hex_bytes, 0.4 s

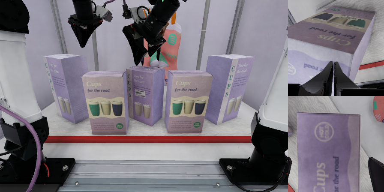R -3 59 511, -51 68 53, 56 -21 80, 86. L -236 14 555, -11 87 48, 83 35 -44, 2. Camera 338, 0 39 92, 100 0 0

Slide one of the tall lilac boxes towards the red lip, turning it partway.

8007FC7FF80080080000081C7888368767DA742F8B
